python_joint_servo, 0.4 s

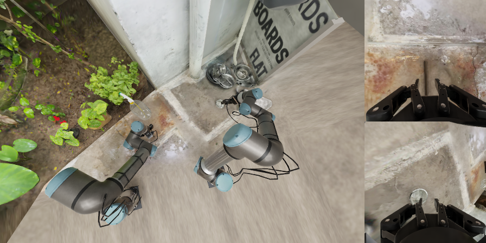R joints 42 -61 103 -122 -66 -40, 550 -599 117, 20 39 -90, 12 90 42, 41. L joints 50 -61 116 -145 -90 -69, 488 108 47, 0 1 -100, -47 88 1, 50. Camera 286 -146 1196, 18 -5 -98, -26 -97 0
right.servo_j([0.733, -1.067, 1.801, -2.137, -1.147, -0.705])
right.gripper.move(0.041)
left.servo_j([0.864, -1.062, 2.025, -2.530, -1.568, -1.196])
left.gripper.move(0.050)

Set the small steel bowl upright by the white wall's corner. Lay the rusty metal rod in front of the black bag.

right.servo_j([0.678, -0.852, 1.593, -2.006, -1.183, -0.688])
right.gripper.move(0.040)
left.servo_j([0.865, -1.044, 2.031, -2.558, -1.570, -1.194])
left.gripper.move(0.051)
